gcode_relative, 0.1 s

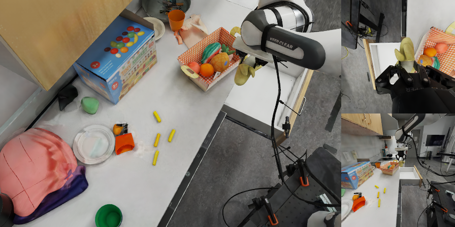R 604 -163 151, -2 2 -100, 95 33 -2, 46. Camera 348 439 906, 34 -29 -89, -65 -76 0

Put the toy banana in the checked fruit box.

G91 G1 X0.0 Y0.0 Z0.0 A-0.1 B0.2 C0.0 S7.1
